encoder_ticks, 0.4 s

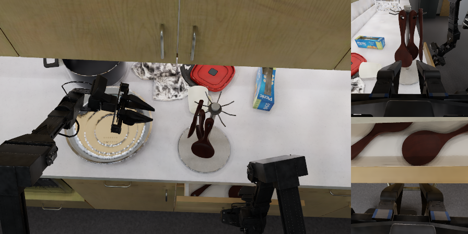R joints 14 64 45 8 -44 7, 274 -239 -109, 41 1 -91, 0 -100 -1, 29. L joints -1 40 -5 -79 84 127, 474 81 243, -5 -98 -20, -100 5 1, 29. Camera 59 4 1021, 47 0 -88, 4 -100 2
2211,2781,2555,2134,1548,2132,29,2034,2507,1994,1144,3004,3488,29

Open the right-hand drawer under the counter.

2240,2809,2614,2135,1484,2152,29,2034,2507,1994,1144,3004,3488,29
